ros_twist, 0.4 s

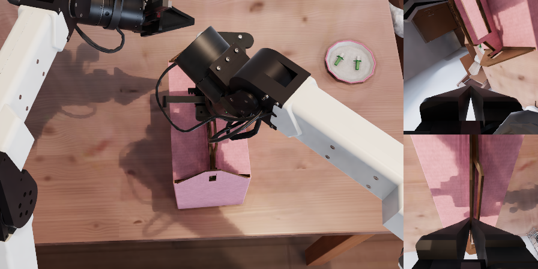R 331 -4 211, 40 15 -91, -2 99 15, 3. L 454 31 259, 12 -88 -46, 42 47 -78, 0. Camera -2 29 885, 39 -2 -92, -4 -100 0

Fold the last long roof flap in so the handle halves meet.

right_twist: {linear: {x: -0.005, y: 0.000, z: 0.057}, angular: {x: 0.02, y: 0.01, z: 0.00}}
right_gripper: {position: 0.014}
left_twist: {linear: {x: 0.041, y: 0.006, z: -0.092}, angular: {x: -0.38, y: -0.01, z: -0.27}}
left_gripper: {position: 0.000}
